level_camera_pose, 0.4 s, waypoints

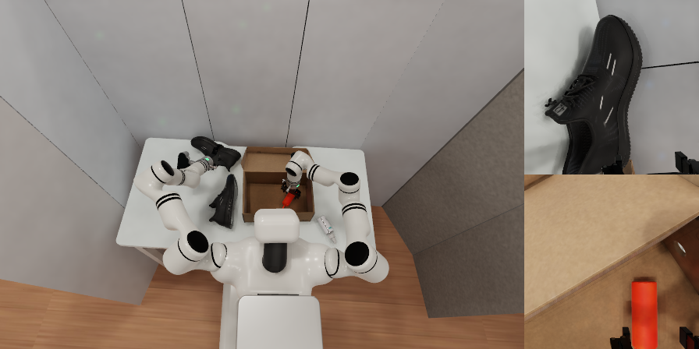R 151 1243 558, 3 100 8, 84 2 -54, 58. L -182 1169 732, 27 62 73, 20 -78 59, 62. Camera 1329, 1 88 47, 100 -2 0
R538811389503600508584502446058 L455792433527562573520422559062

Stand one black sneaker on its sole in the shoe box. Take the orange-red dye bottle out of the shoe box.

R539821391503600509584502446059 L456810434527563573519422560062
